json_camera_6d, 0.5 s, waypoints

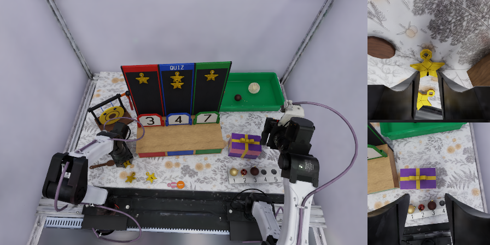R 321 43 784, 11 -41 91, 99 13 -6, 58. L -274 192 1029, -8 40 91, 84 -47 27, 30. Camera 999, 1 -51 -86
{"right": {"position": [0.321, 0.043, 0.784], "rotation": [0.088, -0.904, -0.420, 0.990, 0.126, -0.065], "gripper": 0.058}, "left": {"position": [-0.274, 0.192, 1.029], "rotation": [-0.535, -0.789, 0.300, 0.841, -0.466, 0.274], "gripper": 0.030}}

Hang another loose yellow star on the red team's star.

{"right": {"position": [0.321, 0.043, 0.784], "rotation": [0.087, -0.903, -0.420, 0.990, 0.126, -0.065], "gripper": 0.059}, "left": {"position": [-0.270, 0.157, 0.974], "rotation": [-0.481, -0.839, 0.253, 0.869, -0.420, 0.262], "gripper": 0.018}}
